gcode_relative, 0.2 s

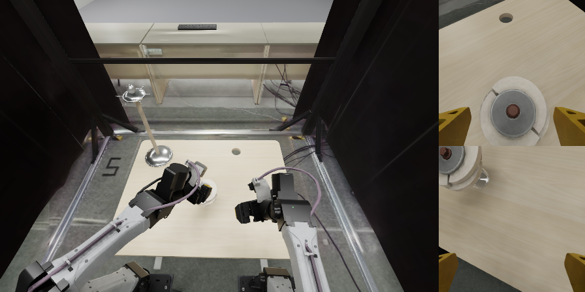R 220 -162 180, 38 38 -85, 33 -91 -26, 90. L 309 30 197, 65 -40 -64, -53 -85 -1, 69. Camera -43 -57 830, 64 2 -76, 2 -100 -1

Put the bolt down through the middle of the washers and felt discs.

T1 G91 G1 X0.0 Y0.0 Z0.0 A0.0 B0.0 C0.0 S90.4
T2 G91 G1 X0.2 Y-0.2 Z0.4 A0.0 B0.0 C0.0 S69.5
